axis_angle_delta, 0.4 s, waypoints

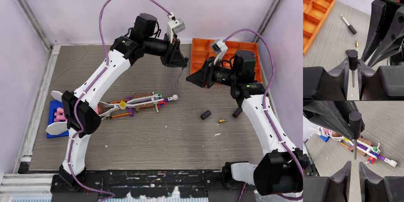R 325 -147 277, 51 82 -25, 67 -57 -48, 15. L 367 -122 313, 4 -94 -33, -92 -16 36, 14. Camera -162 -9 962, 49 1 -87, -1 -100 -2

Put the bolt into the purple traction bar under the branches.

right position: -0.2 0.0 -0.1; rotation: -0.11 0.33 0.94 0.6; gripper: 1.4
left position: 0.0 0.0 0.0; rotation: -0.11 0.96 0.25 0.2; gripper: 0.0
